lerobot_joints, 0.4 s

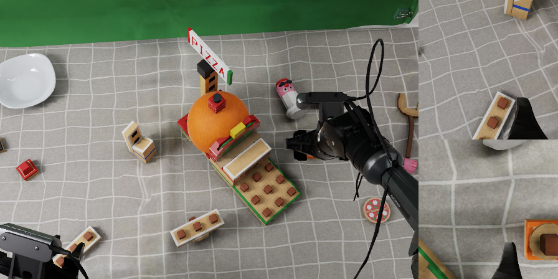R joints 15 114 -81 -5 47 23, 426 -192 39, 25 -2 -97, -6 -100 0, 57. L joints 2 48 -34 -26 39 37, 242 250 173, 66 -24 -71, -35 -94 -1, 34. Camera 94 41 929, 38 -3 -92, -7 -100 0
{"right_j1.pos": 15.3, "right_j2.pos": 114.1, "right_j3.pos": -81.0, "right_j4.pos": -5.5, "right_j5.pos": 46.7, "right_j6.pos": 22.9, "right_grip.pos": 57, "left_j1.pos": 2.5, "left_j2.pos": 47.6, "left_j3.pos": -33.6, "left_j4.pos": -25.7, "left_j5.pos": 39.5, "left_j6.pos": 37.4, "left_grip.pos": 34}

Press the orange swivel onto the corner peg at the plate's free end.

{"right_j1.pos": 15.3, "right_j2.pos": 116.0, "right_j3.pos": -80.8, "right_j4.pos": -6.4, "right_j5.pos": 44.2, "right_j6.pos": 23.2, "right_grip.pos": 58, "left_j1.pos": 2.5, "left_j2.pos": 47.6, "left_j3.pos": -33.6, "left_j4.pos": -25.7, "left_j5.pos": 39.5, "left_j6.pos": 37.4, "left_grip.pos": 33}
